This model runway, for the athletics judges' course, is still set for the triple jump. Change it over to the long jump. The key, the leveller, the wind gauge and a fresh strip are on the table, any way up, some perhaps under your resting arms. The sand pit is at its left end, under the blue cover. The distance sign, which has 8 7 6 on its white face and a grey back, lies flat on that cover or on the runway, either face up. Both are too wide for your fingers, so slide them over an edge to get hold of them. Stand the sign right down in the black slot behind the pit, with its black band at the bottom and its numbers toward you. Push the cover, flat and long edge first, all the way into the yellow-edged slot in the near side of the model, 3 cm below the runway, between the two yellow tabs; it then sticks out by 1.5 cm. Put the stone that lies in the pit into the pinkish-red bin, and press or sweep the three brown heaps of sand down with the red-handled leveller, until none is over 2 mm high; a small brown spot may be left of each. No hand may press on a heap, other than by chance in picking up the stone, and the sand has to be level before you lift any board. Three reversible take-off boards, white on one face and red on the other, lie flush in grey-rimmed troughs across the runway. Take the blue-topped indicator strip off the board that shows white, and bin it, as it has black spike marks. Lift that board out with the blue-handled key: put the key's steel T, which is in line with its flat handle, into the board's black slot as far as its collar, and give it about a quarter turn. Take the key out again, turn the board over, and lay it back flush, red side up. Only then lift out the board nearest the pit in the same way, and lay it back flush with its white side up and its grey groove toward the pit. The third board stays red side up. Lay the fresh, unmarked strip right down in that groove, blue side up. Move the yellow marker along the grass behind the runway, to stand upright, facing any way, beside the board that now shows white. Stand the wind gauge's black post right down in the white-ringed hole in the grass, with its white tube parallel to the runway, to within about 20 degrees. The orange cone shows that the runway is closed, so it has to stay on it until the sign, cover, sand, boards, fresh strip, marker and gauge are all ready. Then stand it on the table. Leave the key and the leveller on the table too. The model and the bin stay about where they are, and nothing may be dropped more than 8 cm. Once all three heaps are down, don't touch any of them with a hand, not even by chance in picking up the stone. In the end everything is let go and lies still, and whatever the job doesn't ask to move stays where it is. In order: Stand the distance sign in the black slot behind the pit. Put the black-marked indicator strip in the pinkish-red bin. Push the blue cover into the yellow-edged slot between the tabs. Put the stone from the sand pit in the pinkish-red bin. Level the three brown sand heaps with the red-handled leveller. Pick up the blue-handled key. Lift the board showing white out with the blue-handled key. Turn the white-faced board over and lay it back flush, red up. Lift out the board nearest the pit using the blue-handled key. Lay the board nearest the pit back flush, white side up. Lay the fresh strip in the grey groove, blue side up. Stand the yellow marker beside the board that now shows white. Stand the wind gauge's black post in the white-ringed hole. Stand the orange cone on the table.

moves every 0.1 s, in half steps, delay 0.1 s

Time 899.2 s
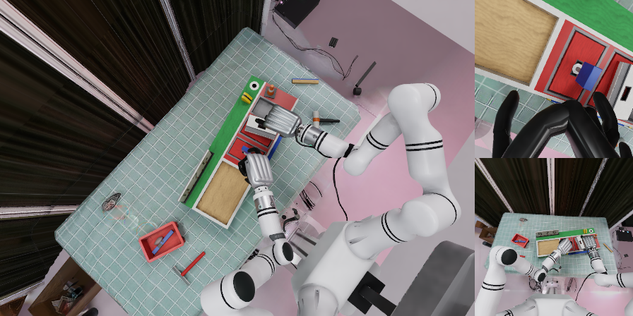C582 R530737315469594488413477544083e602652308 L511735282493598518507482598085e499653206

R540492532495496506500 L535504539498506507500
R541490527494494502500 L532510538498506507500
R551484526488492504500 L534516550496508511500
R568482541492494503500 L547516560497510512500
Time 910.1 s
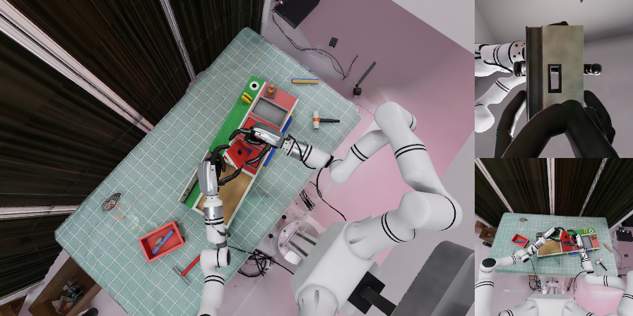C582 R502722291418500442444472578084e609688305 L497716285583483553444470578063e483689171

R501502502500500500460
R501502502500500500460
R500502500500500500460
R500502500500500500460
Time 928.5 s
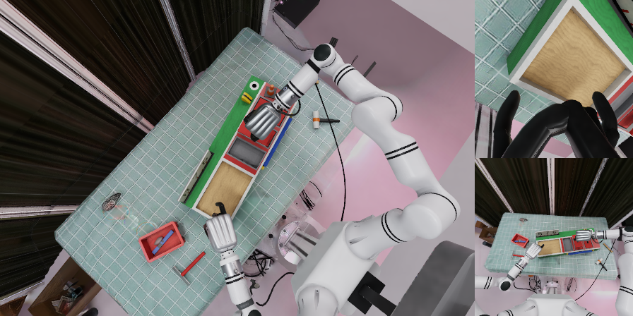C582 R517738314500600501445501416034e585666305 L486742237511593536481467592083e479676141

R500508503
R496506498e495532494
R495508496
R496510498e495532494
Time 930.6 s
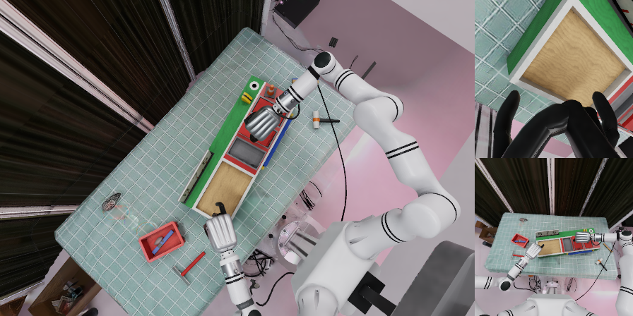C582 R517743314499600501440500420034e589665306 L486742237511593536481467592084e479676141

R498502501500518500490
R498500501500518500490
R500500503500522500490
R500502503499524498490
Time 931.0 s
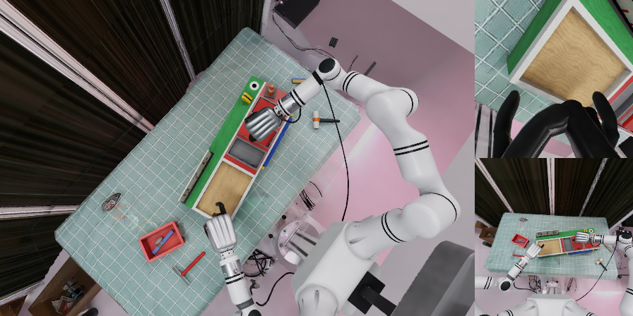C582 R517743314499600501430500429034e593657307 L486742237511593536481467592084e479676141

R500500503499528498490
R500500503500528500490
R498500504500532500490
R499500506500534500490
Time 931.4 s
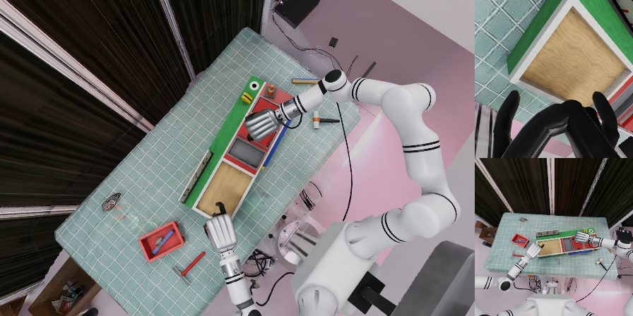C582 R517743314499600501418500443034e599651307 L486742237511593536481467592084e479676141

R499500506499536498490
R501500507497536500490
R501500507497534500490
R503500508497534500490
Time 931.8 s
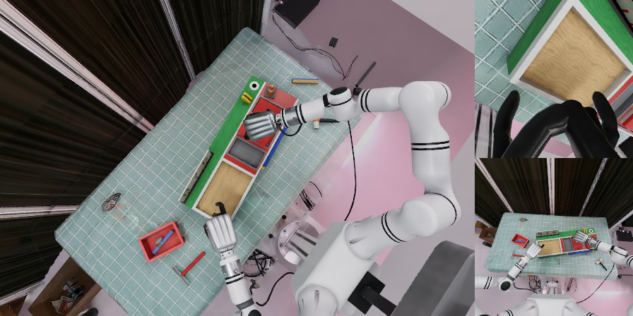C582 R516743314499600502408500460034e605650308 L486742237511593536481467592084e479676141

R502500506497528500490
R502502499492524499490
R500502497492518499490
R502500496490518500490
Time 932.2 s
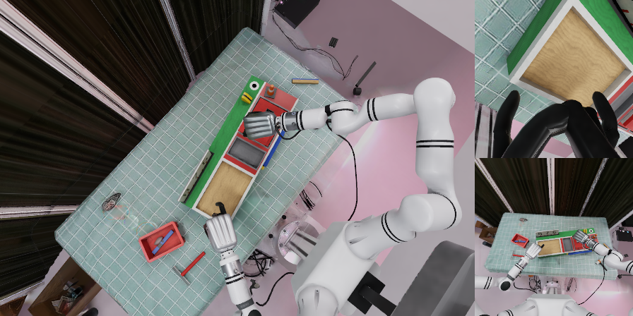C582 R516743315499600504403501474034e611654309 L486742237511593536481467592084e479676141

R502500496496520501490
R500500497497524500490
R500500500496530501490
R500500500496534501490
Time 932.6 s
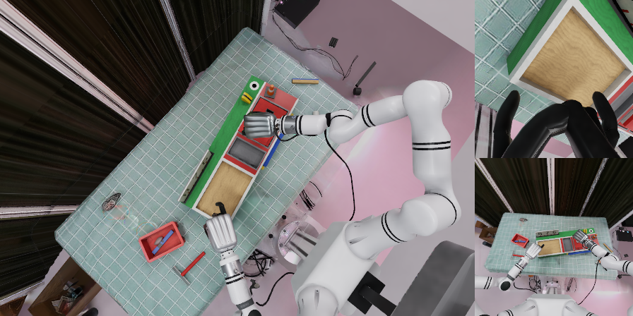C582 R516743315500600503401500490035e601648307 L486742237511593536481467592084e479676141

R500500500497536500490
R500500500497536500490
R500500500498534501490
R500500500498534501490
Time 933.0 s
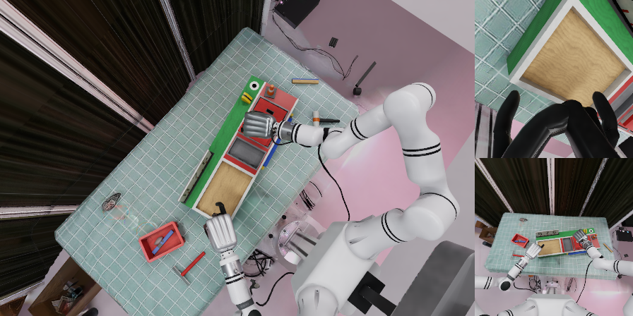C582 R516743315500600502401500514035e590645303 L486742237511593536481467592084e479676141

R500500500500534500490
R499502498500534500490
R500500500500534500490
R500500500498534501490
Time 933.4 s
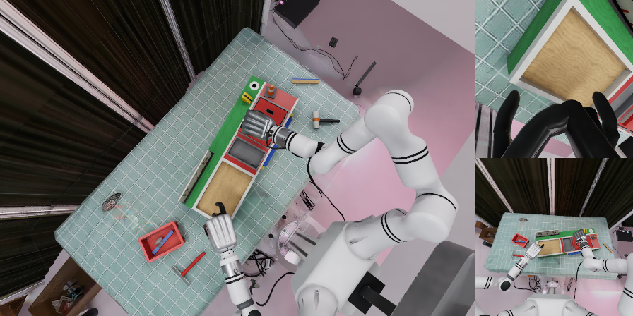C582 R516743315500600502407500536035e579645298 L486742237511593536481467592084e479676141

R500502500498528501490
R499502498500522500490
R500500497499512498490
R502500499
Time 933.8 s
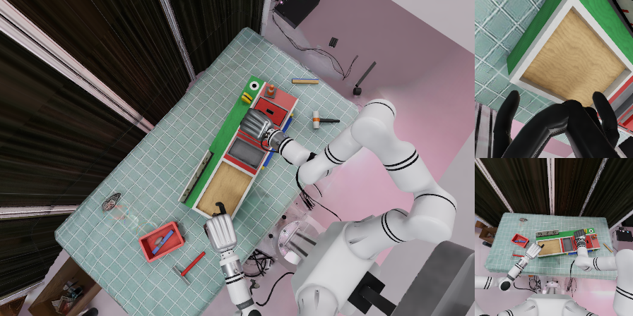C582 R516743315500600502413499549035e573646295 L486742237511593536481467592084e479676141

hold
hold
hold
R500500503
R498498504
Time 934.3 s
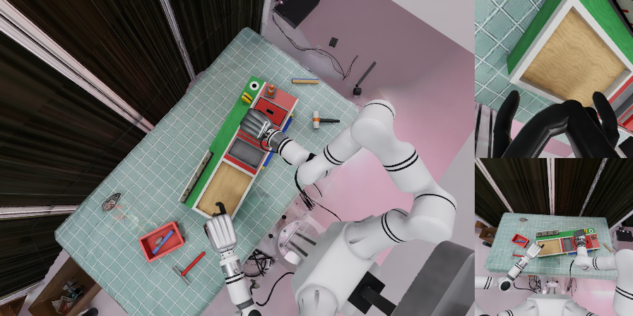C582 R516743315501600501413500550035e573646294 L486742237511593536481467592084e479676141

R498490504
R500484503
R497476502
R497476502
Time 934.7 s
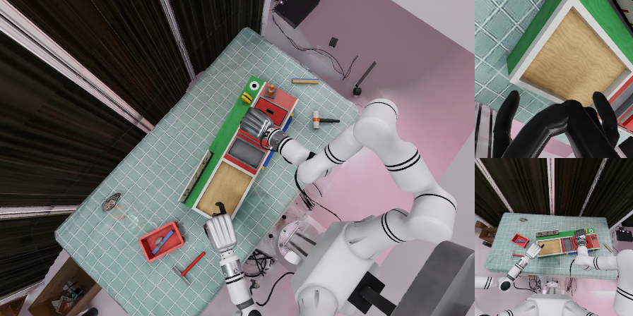C582 R516741316501600501413501550035e574643294 L486742237511593536481467592084e479676141

R502464509
R511456514
R527468535
R537490545
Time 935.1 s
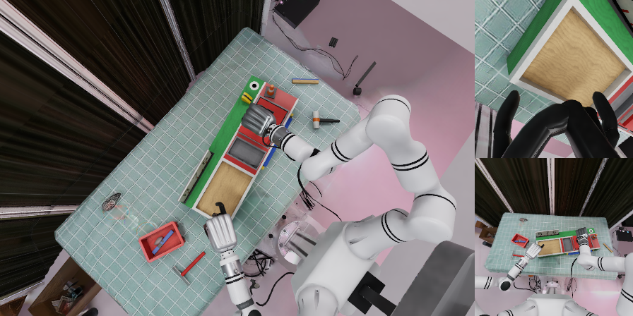C582 R518735318501600501413500549035e579638295 L486742237511593536481467592084e479676141

R541502547
R521498527
R516498521
R517498522501498502490
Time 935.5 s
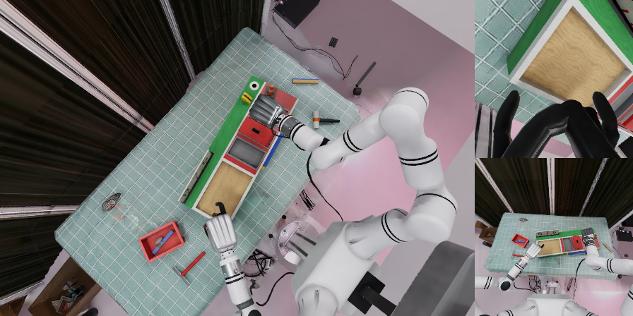C582 R524736324501600501413501550035e585637298 L486742237511593536481467592084e479676141

R521498524
R516498521
R512498516
R511498514
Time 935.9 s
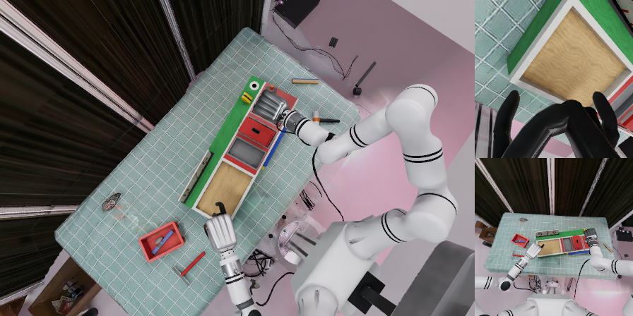C582 R528736328501600501413500549035e588637299 L486742237511593536481467592084e479676141

R508498514
R510498513
R509498515
R507496512
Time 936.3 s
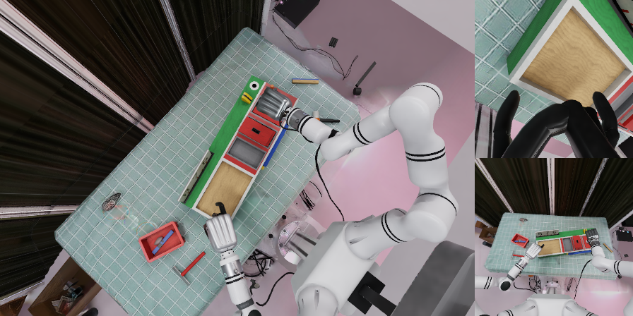C582 R530736330501600501413500549035e591637300 L486742237511593536481467592084e479676141

R502496506
R499496506
R500496503
R500496503
R498496504
R500498503
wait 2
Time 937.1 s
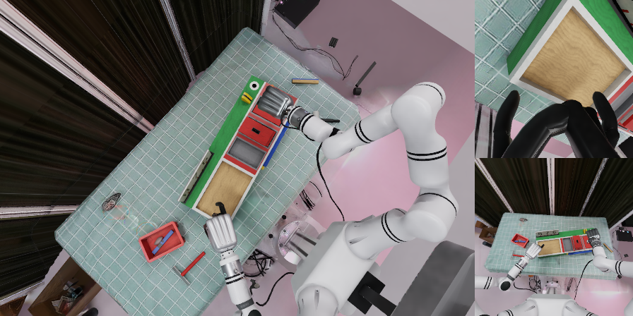C582 R530736331501600501413500549035e592636300 L486742237511593536481467592084e479677142

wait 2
R530498499494500505490 L514502527498506507500
R558496500485502509490 L526504553497512515500
R578496505482502509490 L536502569497514515500
R551496504489500506490 L522502548497508510500
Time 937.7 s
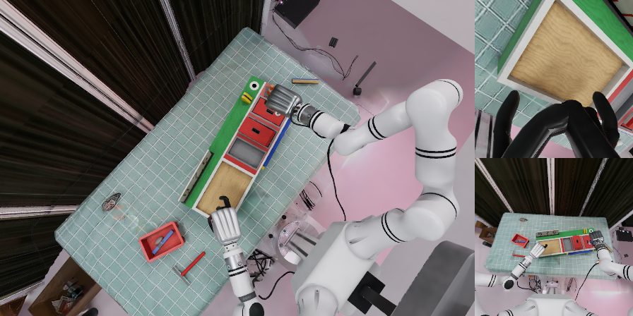C582 R538735331496600494414499550035e600635302 L489743243506594533489468594084e478679148

R547508492488502507490 L522502548497508512500
R550514476481504512490 L524506557495512516500
R566520477481506512490 L536504569497516515500
R541512488489502509490 L523502546499510511500
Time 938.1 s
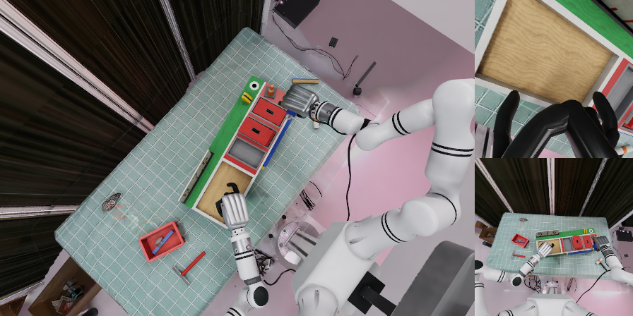C582 R549737328488598483415499553035e613634302 L494743254498595530499470595084e478681160

R530520479489502509490 L526504546497510512500
R527528466484506512490 L527506558495512516500
R536540455480508513490 L536504569495514516500
R522526470487504510490 L526504546496510511500
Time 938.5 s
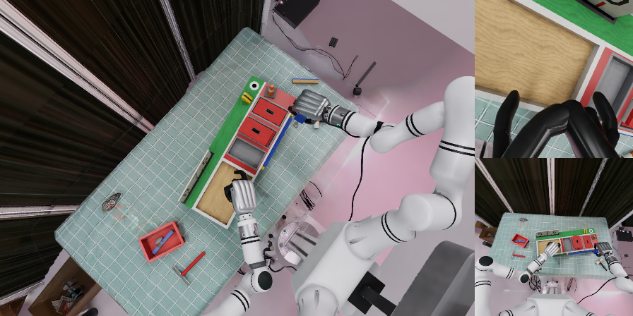C582 R556742323479594473418498556035e622639303 L499744265490596528510473596084e480682172

R513530465489504509490 L526504546496510511500
R509538453485508514490 L526504556495512516500
R515550438481510515490 L536504569496516518500
R509534460487506510490 L526504546497510510500
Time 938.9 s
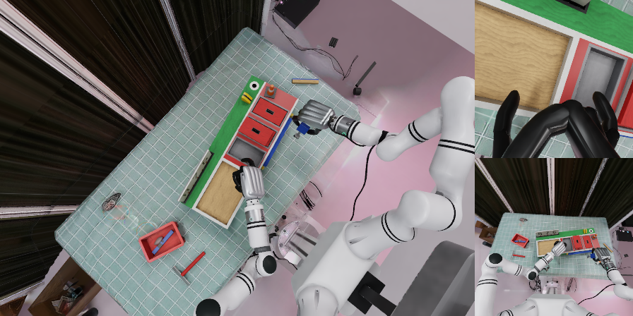C582 R560750314469588464421497561035e628649305 L505745278481595526522478595084e484681184

R501532459487506510490 L524504544496510511500
R498536451487506513490 L527506555495512516500
R501548436483508513490e532586495 L536504566496514518500
R498532456487506510490e527562492 L528504546496510511500
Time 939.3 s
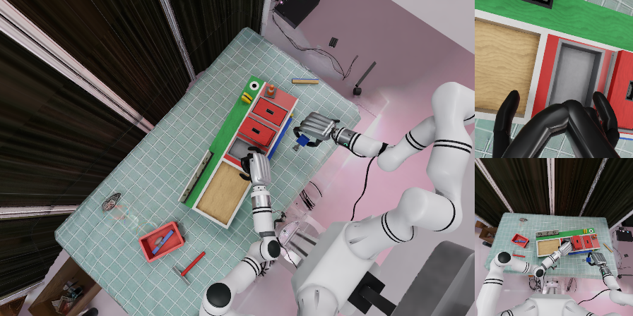C582 R560756305462583459424497564035e631660306 L509746286474593525530483594084e489680192

R493526455486506511490 L526504546496512511500
R485526445483504513490 L527506558495514516500
R487534431478504514490 L534506567495514519500
R491522456487504510490 L529504544496510511500
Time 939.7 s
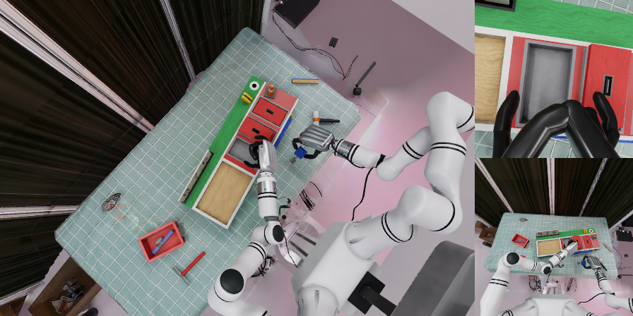C582 R558762293452572450427498568035e636673304 L514747299465590525540491591084e497678202

R496522475494502505490 L527504545496510511500
R496526488495500504490 L527506558495512516500
R498532484494500502490 L538506565495516519500
R497522487 L529506544496512511500
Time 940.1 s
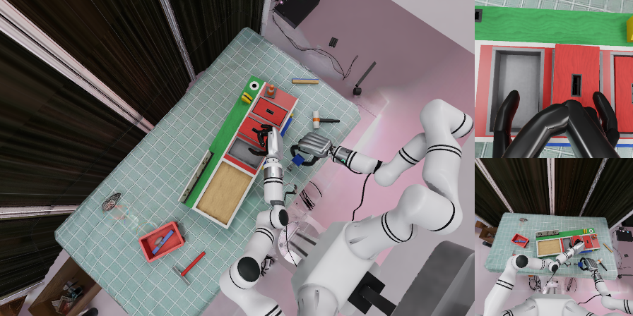C582 R557767290450569448427499569035e637680302 L519748310458587525548498588084e505677209

R503526498 L515502516498504504500
R510536510 L502500503
R509528505
R507522502
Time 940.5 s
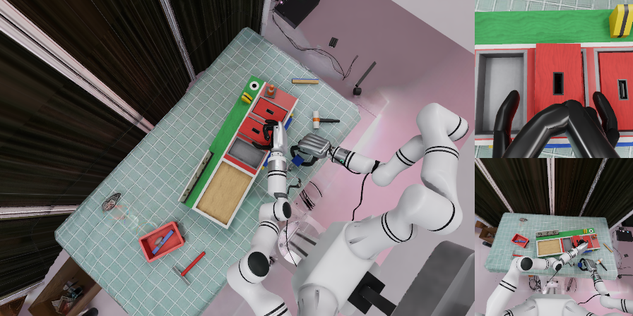C582 R558772291449569448428499569035e637683301 L521748312457586525550500587084e508677211

R508526504
R514532505
R512522499
R509520495
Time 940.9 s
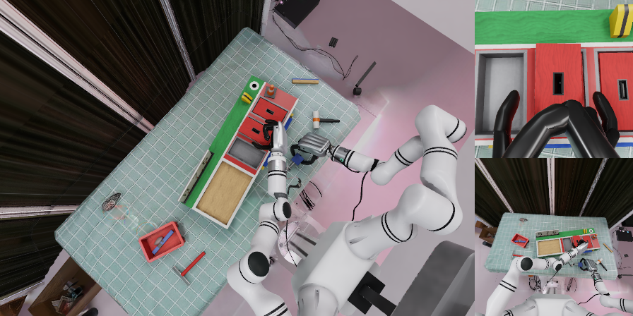C582 R559775293448568448428498569035e637685301 L521749312457586525550500587084e508678211

R508522494
R507524492
R505522491 Le505490506
R507520492 Le505490506
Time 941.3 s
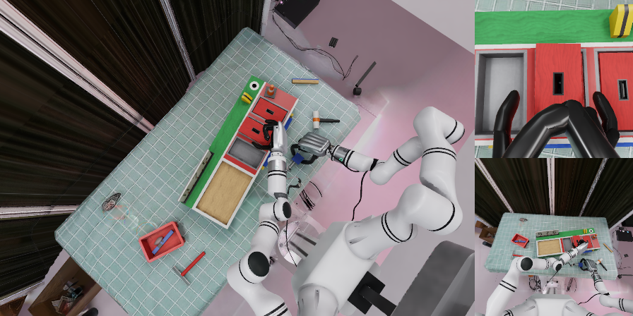C582 R560778294448569449428498569035e637687300 L521749312457587525550500587084e509677211

R507520492 L498496501
R507518492
R505514491
R505510491
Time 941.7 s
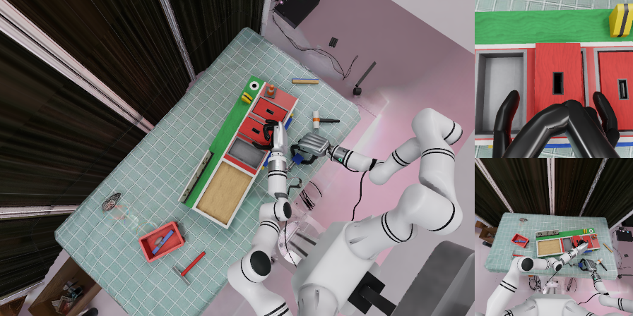C582 R560780294449568448428498569035e637688300 L521749312456586525550500587084e509677212

R504508492
R505508494
R505508494
R504506495
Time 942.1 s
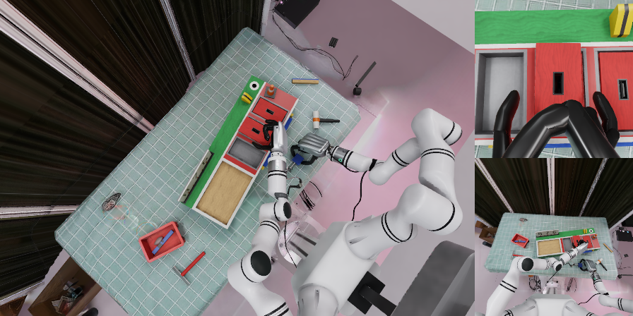C582 R560780293449568448428499569035e637688299 L521749312457586525550500587084e510677212

R502504496
R502504496
R502504496
R502504496
R502504496
R502504496
R502504496
R502504496
R502504496
R502504496
R502502496499500498531 L508518501
R502500496499500498531 L518536501500502500500
R503498498499500498523 L516546501
R498492504501500502506 L500542503
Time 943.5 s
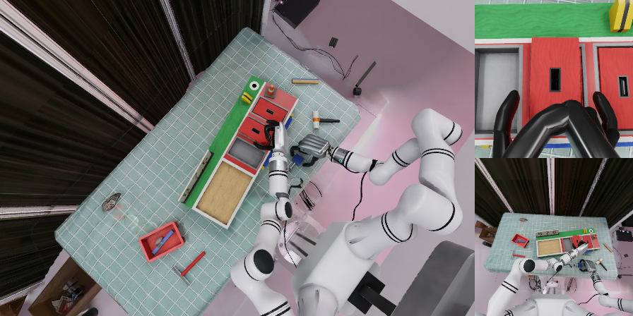C582 R561781292450569447427500569052e637688300 L523754312457587526551499586084e512680212

R502480509 L494524502500500500460
R505472514 L500510500498502501460
R505472516 L502504499498502501460
R504476515 L502504499500500500460
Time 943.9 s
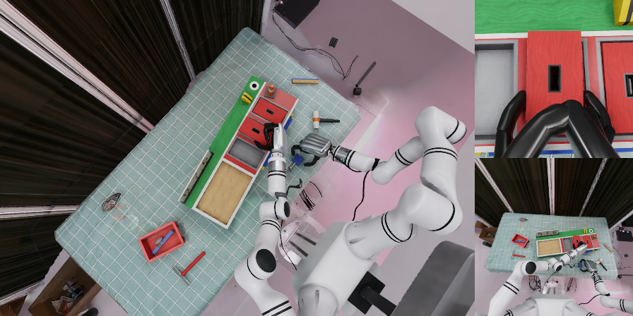C582 R562778293450569447427500569052e638685300 L522756313457586526551500586063e513684211

R503480510 L502504499500500500460
R503482510 L502504499499500498460e508490507
R502482509 Le506488508
R500484510
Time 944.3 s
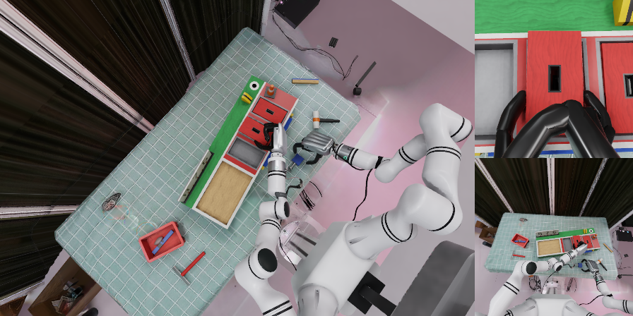C582 R563775294450569447427500569052e639682301 L522756313457587526551499586063e514683212

R500484510
R499486508
R498490507
R496492505
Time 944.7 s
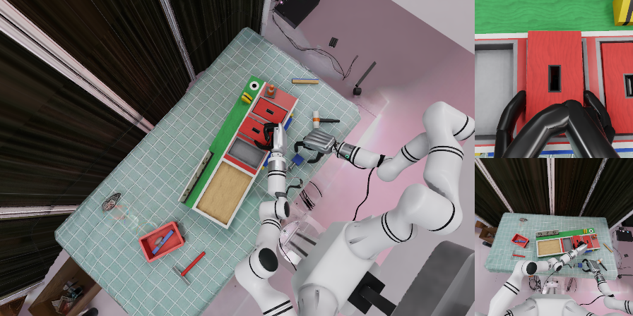C582 R564773295450569447427500569052e639680301 L522756313457587526551499586063e514683212

R496494505
R495494504
R495494504
R495494504
R498496504
hold
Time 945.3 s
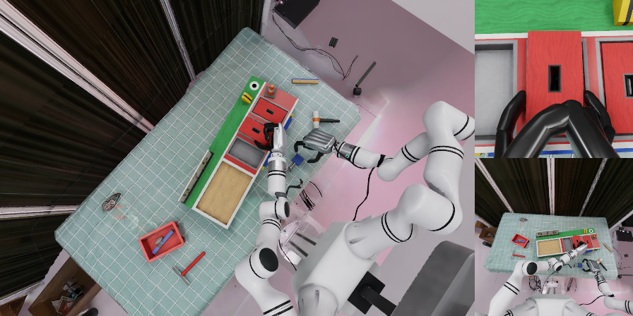C582 R563773295450569447427500569052e639679301 L522756313457587526551499586063e514683212

hold
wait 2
L499474498
L497446500
L485424514500490487490
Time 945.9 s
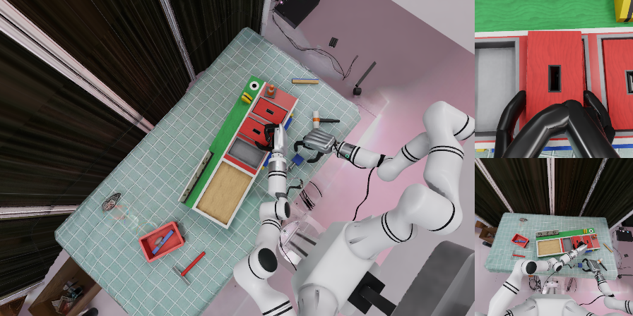C582 R563773295450569447427499569052e639679301 L524754311458587524552502586063e512678212

L470414526502482476490
L476438521502486483490
L479442519501484482490
L484438518499480473490
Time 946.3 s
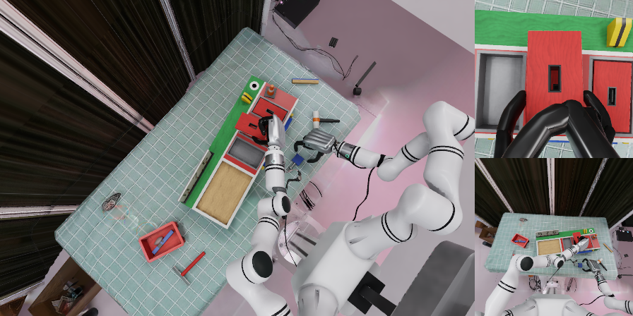C582 R563773295450569447427499569052e639679301 L520743314467592519543497590063e509669213

L476422524505474471490
L476430518505474471490
L486442511507474469490
L486442511508472471490
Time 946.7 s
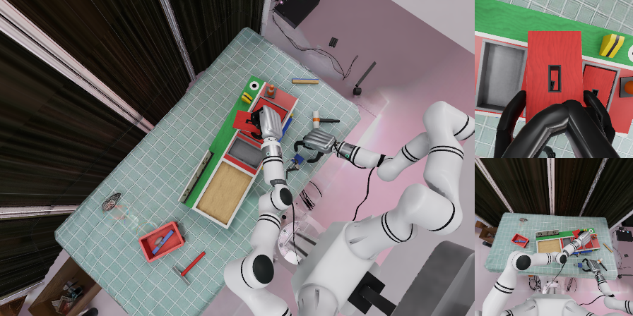C582 R563773295450569447427499569052e639679301 L516732317485598515526489596063e509661213

L489450506511472471490
L490452503514472472490
L490460497513472475490
L489464496515472473490e498490497
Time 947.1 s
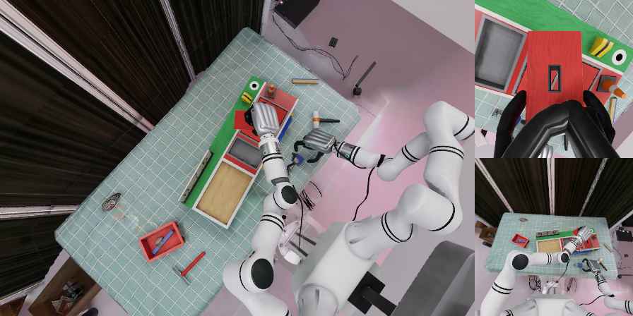C582 R563773295450569447427499569052e639679301 L515723317504598521502479598063e508657213

L491470492518472474490
L490472490518474478490
L492478486520476477490
L491480485522476476490
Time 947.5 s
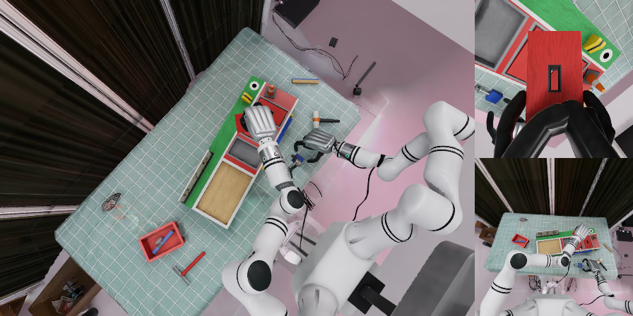C582 R563773295450569447427499569052e639679301 L515720315517593532482471594063e507658212

L488484484524476476490
L487486483526478478490
L487490480526480478490
L487488480526480478490
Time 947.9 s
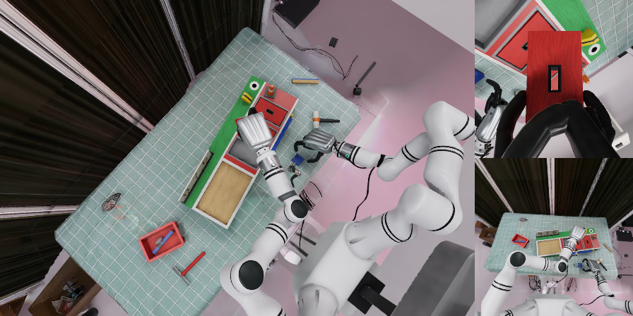C582 R563773295450569447427499569053e639679301 L514718311527583549462462584063e504664211

L483490478526480478490
L481490479527482476490
R483476501504496505534 L481492482525486480490
R463452501509490511534 L481492485522488486490
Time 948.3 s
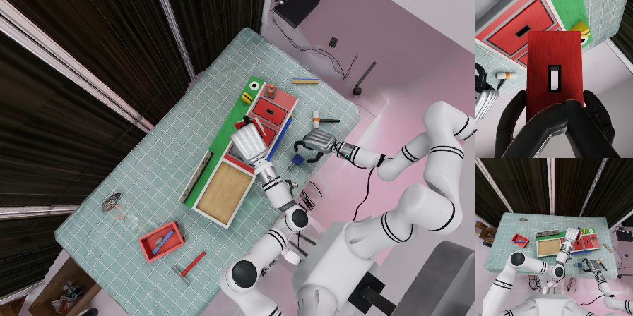C582 R563771295450569448427498568067e639678302 L512718306534565568444456570063e502673208

R452436500513486513519 L482494486520490487490
R470460501508492507505 L487492490514492492490
R470462503506494505500 L487494490513494490490
R463454508509492505500 L484490489517492487490
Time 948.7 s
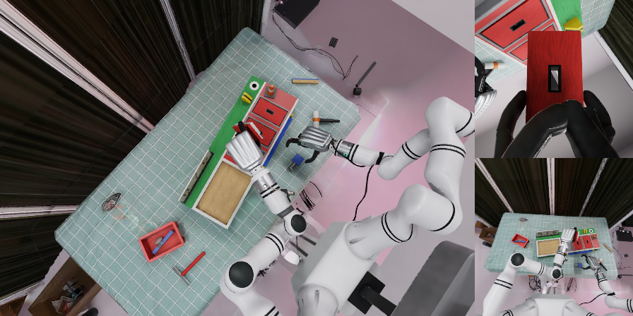C582 R556762296449569449423490563083e638675303 L510718304536556575437455564063e501678206

R452440510511490507500 L478494484520490487490
R472462506506494505500 L485492491514494492490
R469464506505494504500 L483494491512494493490
R462456509508492501500 L480490490519494488490
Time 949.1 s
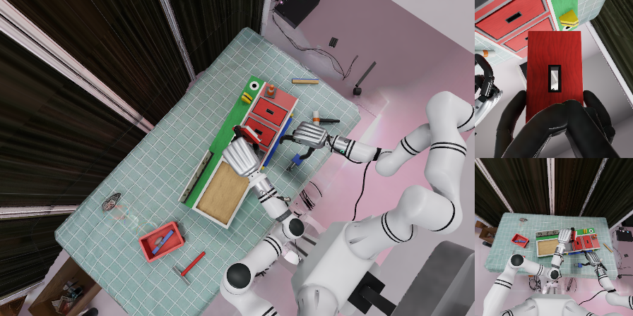C582 R549753298449570450421483558083e634669305 L508718302538543582430455556063e500683203

R449442512511490504500 L476494486519492485490e497514490
R469466506507494502500 L481492489514494492490e499502498
R469468506506494501500 L480492490512494493490
R462458509507494499500 L477490490519494488490
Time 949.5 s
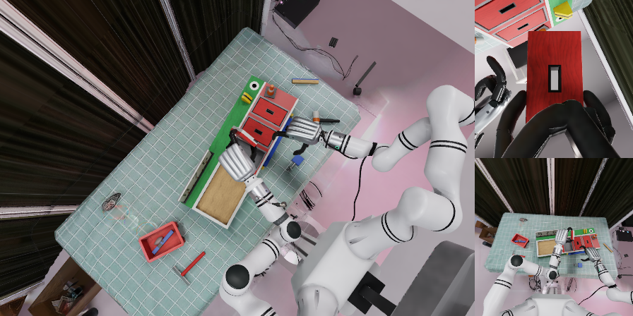C582 R541744300450572452418479553083e630663307 L505718300539531587424457549063e499685201

R449444512511492501500 L473492485520492487490
R468466507506494501500 L481494489512494493490
R466468506506494501500 L481492492514496492490
R459462509507492499500 L477490490520496487490
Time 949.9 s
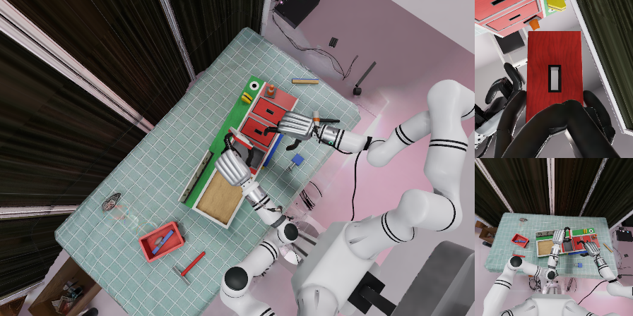C582 R534736302451574454416475549083e625657308 L502718298539519590420459543063e499688199

R445448510510490500500 L472494486519496485490e497508492
R465468507506494498500 L483494491512496493490e498496501
R464470505506496498500 L477490490512496493490
R454466506509494498500 L477488490519496488490
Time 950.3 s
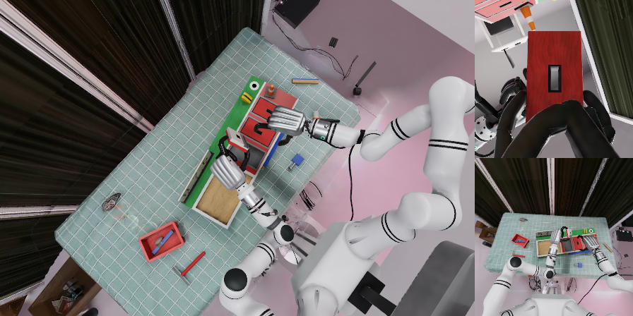C582 R525728304454577456414474544083e619649307 L499717295539504592415464537063e498691197

R439452507510492500500 L470492488520496487490
R462472504504494499500 L481494492514498492490
R462474499506494498500 L480494490512498493490
R450472498509494495500 L477490490517498487490e499504496
